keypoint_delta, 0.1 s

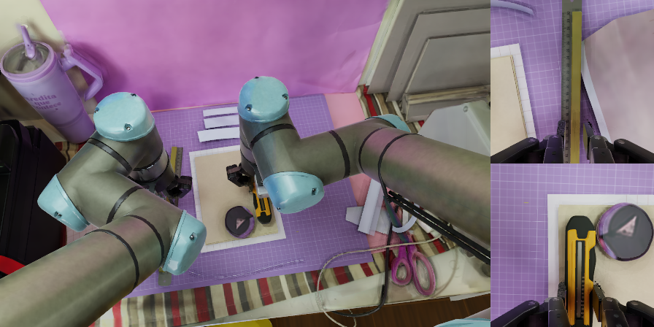R 33 738 324, 0 100 0, -99 0 -17, 31. L -168 730 288, 0 100 0, -100 0 1, 23. Camera 779, 0 89 45, 100 0 0

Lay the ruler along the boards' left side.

R500508499470501495531500505 L499516499495499500504499500
